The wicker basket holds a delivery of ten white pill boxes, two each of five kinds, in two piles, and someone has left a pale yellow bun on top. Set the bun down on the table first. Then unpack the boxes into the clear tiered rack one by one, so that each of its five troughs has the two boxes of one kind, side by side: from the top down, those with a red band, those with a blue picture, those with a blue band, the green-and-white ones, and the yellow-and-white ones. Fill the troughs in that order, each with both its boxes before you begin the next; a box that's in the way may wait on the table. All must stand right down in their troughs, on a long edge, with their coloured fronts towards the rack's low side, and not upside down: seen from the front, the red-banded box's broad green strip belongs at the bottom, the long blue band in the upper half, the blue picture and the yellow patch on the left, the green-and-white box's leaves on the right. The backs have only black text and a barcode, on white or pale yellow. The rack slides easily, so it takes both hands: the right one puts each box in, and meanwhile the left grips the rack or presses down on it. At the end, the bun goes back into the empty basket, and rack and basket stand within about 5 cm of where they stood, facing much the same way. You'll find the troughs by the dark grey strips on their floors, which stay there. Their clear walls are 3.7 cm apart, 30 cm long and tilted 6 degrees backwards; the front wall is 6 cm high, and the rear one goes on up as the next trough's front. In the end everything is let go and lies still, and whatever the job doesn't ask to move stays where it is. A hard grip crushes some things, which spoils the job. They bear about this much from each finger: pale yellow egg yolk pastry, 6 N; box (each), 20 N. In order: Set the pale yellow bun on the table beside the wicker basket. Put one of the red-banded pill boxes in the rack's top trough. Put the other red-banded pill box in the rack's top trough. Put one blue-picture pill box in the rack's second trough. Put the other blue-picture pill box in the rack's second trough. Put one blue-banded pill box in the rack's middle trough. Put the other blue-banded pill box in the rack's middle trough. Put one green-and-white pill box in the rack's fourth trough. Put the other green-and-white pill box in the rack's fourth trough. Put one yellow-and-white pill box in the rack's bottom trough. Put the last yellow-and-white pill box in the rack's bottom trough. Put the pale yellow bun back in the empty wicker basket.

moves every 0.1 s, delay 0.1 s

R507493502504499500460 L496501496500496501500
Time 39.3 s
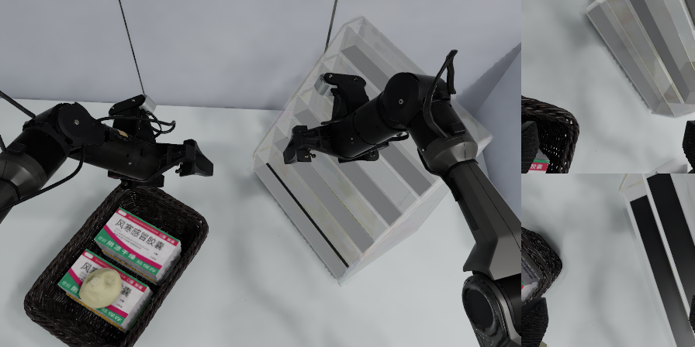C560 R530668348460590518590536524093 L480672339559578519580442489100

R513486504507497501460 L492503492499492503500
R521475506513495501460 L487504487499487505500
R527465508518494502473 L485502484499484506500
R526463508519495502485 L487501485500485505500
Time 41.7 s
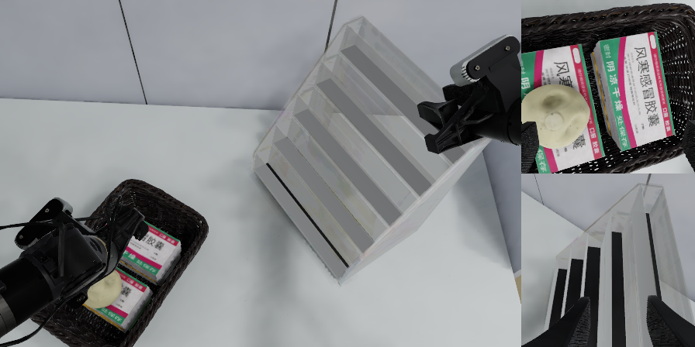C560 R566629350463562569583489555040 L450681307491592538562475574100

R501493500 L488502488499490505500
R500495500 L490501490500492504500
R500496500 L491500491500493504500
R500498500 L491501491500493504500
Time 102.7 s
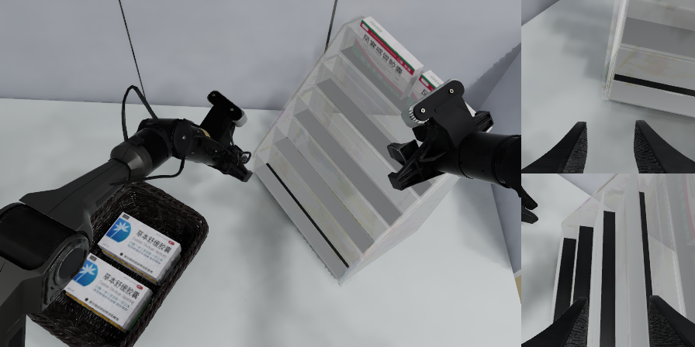C560 R560647344472573563582485555043 L499697366544581539573493432046

R483490501506502495500 L479491473496478500540
R491486502507502498500 L478490472496477500534
R497482504507501501500 L477489472496477500521
R498481504507500502500 L477490472496477500508
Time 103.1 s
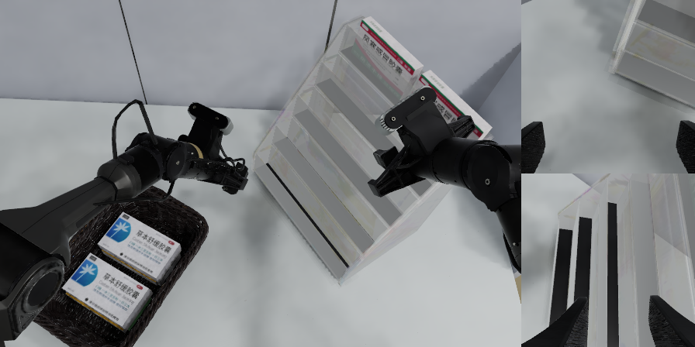C560 R556649343478575563582480553043 L491693355532583545589490455099

R497481504507500502500 L476492472495476500500
R497481504507500502500 L476495472495476501500
R498483503506500501500 L475500471494476501500
R498487503504500501500 L474504470494476502500
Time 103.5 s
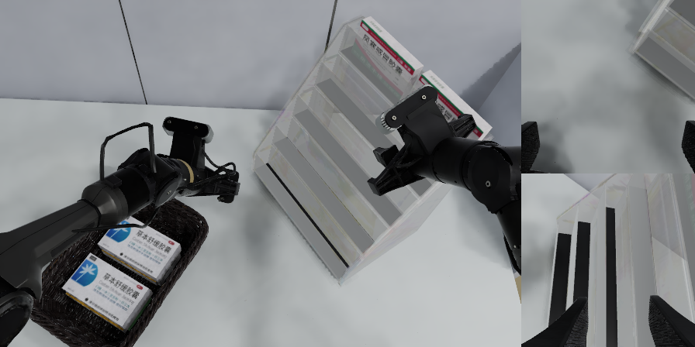C560 R556647343477572565582479553043 L484690347522585548597488477099

R499491502 L473506470494476502500
R499495501 L473506470495476502500
L473506470495476502500
L473506470495476502500
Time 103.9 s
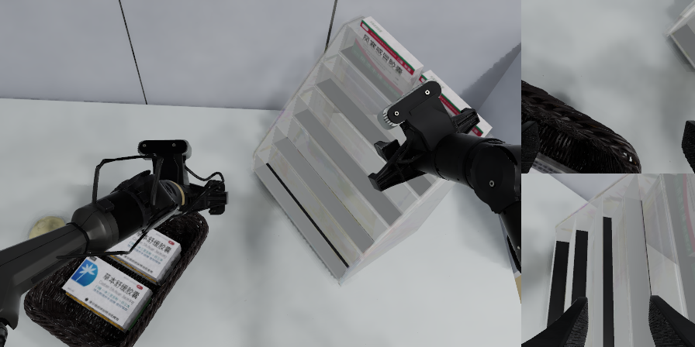C560 R555644344477571567582478552043 L476691336508588547599487507099

L472505470495476502500
L472505470495476502500
L471505470495476502500
L471505470495475503500
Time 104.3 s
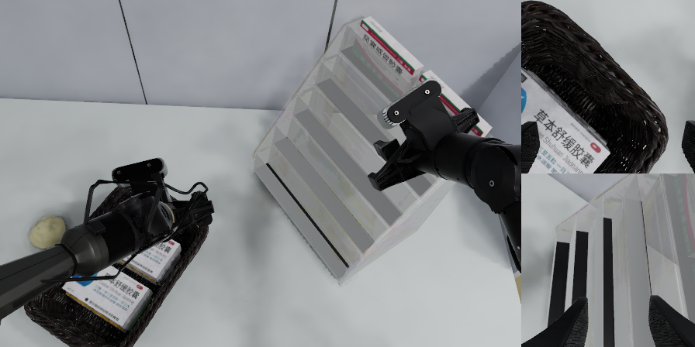C560 R555644344476571567582478552043 L468692326497590543593487533099

L471505470495475503500
L471504469495475503500
L470503469495476503500
L471502469495476503500
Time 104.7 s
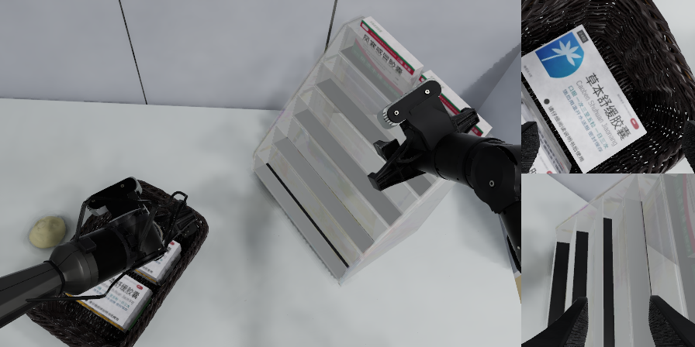C560 R555644344476571567582478552043 L461692318487592538583489554099

L471501468494476503500
L473500469494477503500
L479500477495483503500
L482500480496486503500
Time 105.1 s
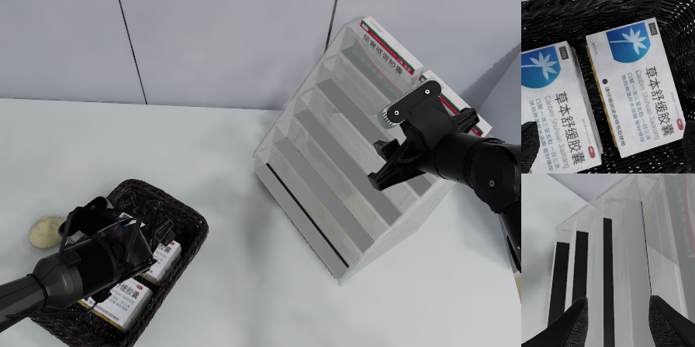C560 R555644344477571567582478552043 L454692309479593529567492574099

L484500482497487503500
L484500483497488503500
L486500485497489503500
L487500487497492503500
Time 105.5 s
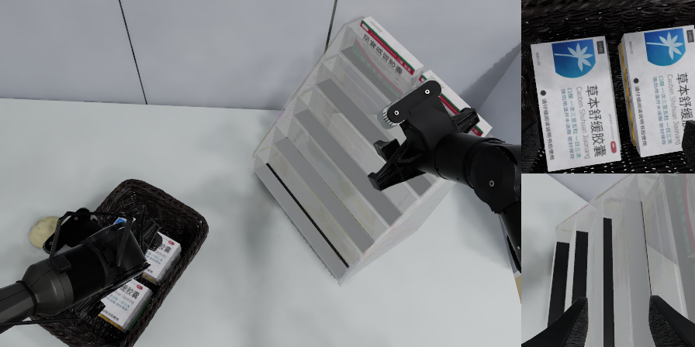C560 R555644344477571567582478552043 L451691305477594525558493581099

L490501491497494503500
L490501491497495503500
L489501491497494503500
L487501490498493504500
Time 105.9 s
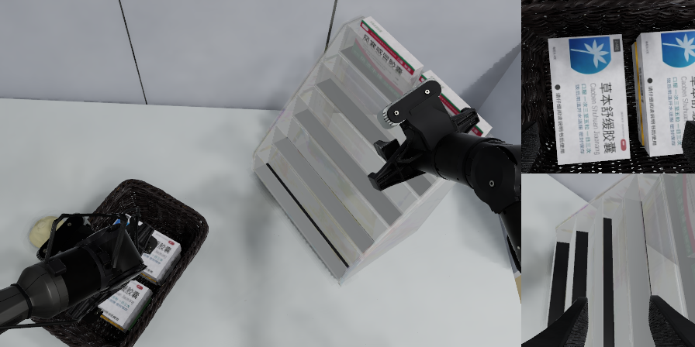C560 R555644344477571567582478552043 L450691302476594522554494584099

L487500490498493504500
L489500492498494504500
L491501495498496503500
L492501496498497503500
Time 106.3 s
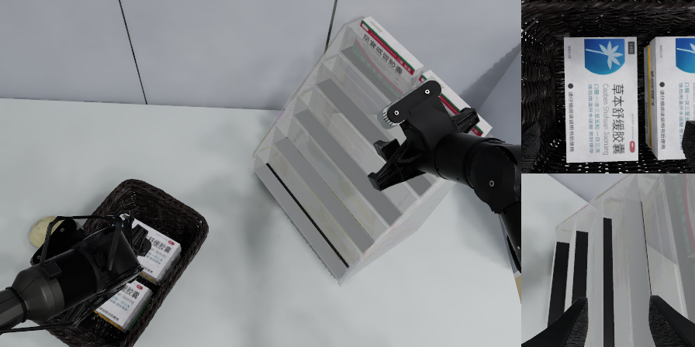C560 R555644344477571567582478552043 L449691301474594521550495586099

L493501497498498503500
L493501497498499503500
L493501497498499503500
L494501498499499503500
